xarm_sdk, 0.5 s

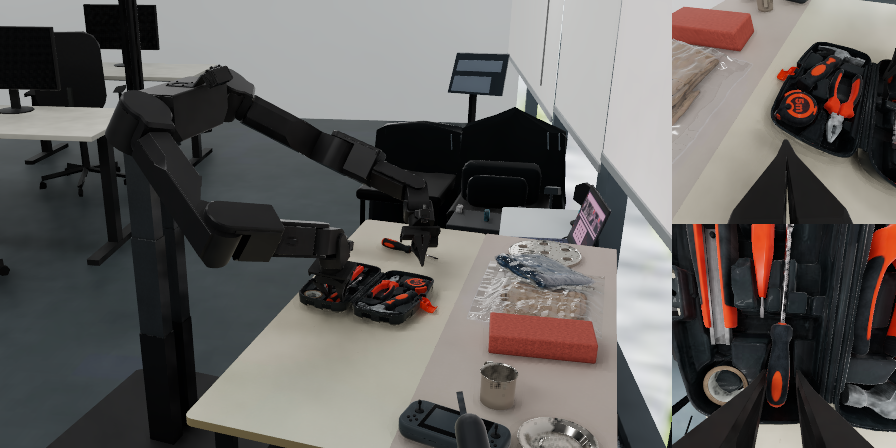R 428 -61 28, 1 25 -97, 100 -8 -1, 32. L 590 151 58, 29 -73 -62, -93 -38 1, 0. Camera 998 -1598 813, -33 88 -34, 94 35 0
right.set_servo_cartesian([428.0, -60.9, 27.5, -179.7, -14.8, 85.5])
right.set_gripper_position(276)
left.set_servo_cartesian([589.6, 151.3, 58.2, 178.8, -51.9, -67.0])
left.set_gripper_position(0)

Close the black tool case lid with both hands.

right.set_servo_cartesian([432.6, -60.3, 62.3, -179.8, -15.6, 85.6])
right.set_gripper_position(224)
left.set_servo_cartesian([589.5, 151.4, 58.3, 178.9, -51.8, -67.1])
